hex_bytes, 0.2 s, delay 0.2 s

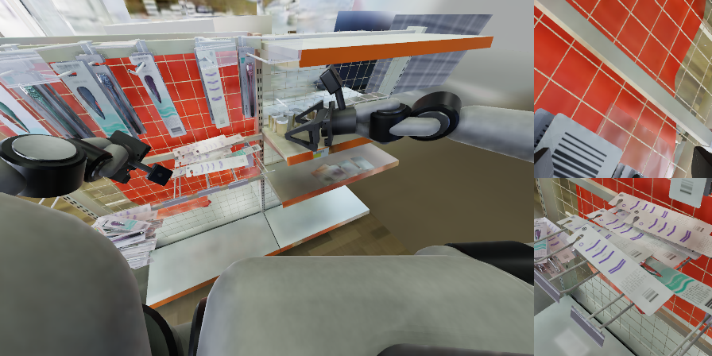R 70 200 372, -88 31 36, 37 0 93, 89. L -370 282 334, -44 68 59, -41 43 -80, 61. Base. Camera 1222, 0 72 69, 100 0 0

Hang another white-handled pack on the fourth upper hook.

80080080080080080002F8B87A785875E8926D64E2800800800
